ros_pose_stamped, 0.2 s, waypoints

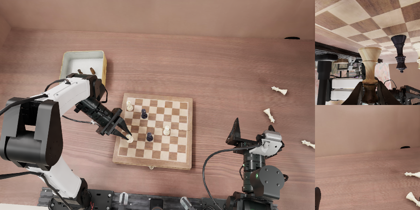R 245 -281 188, 99 -12 -4, -12 -99 -7, 96. L 210 115 102, -38 -71 -59, 87 -49 4, 16. Camera 2 -6 809, 42 3 -90, 7 -100 0
right_pose: {position: {x: 0.2453, y: -0.2807, z: 0.1875}, orientation: {x: 0.719, y: -0.067, z: 0.692, w: 0.018}}
right_gripper: {position: 0.0963}
left_pose: {position: {x: 0.2104, y: 0.1146, z: 0.1016}, orientation: {x: 0.775, y: 0.443, z: -0.381, w: 0.241}}
left_gripper: {position: 0.0160}

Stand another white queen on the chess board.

right_pose: {position: {x: 0.2452, y: -0.2807, z: 0.1878}, orientation: {x: 0.718, y: -0.067, z: 0.693, w: 0.018}}
left_pose: {position: {x: 0.2061, y: 0.1116, z: 0.1010}, orientation: {x: 0.762, y: 0.450, z: -0.397, w: 0.244}}
left_gripper: {position: 0.0005}
